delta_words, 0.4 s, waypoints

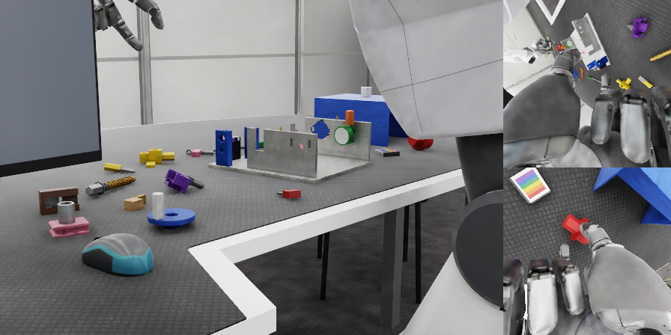R 402 181 1411, -52 83 21, -50 -50 71, 37, tips -54 -73 197, -51 -119 197, -28 -79 94, -8 -80 88, 11 -86 81. L -170 -13 1006, 66 75 7, -63 50 59, 52, tips -55 69 193, -54 132 194, -26 85 90, -5 87 85, 13 92 75. Camera 251, 0 20 98, 100 0 0

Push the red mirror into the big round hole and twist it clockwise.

R left 21 down 41 away 9 tipaway 0 open 2t500499500m500500500 L right 0 tipaway 0 open 3t500501500
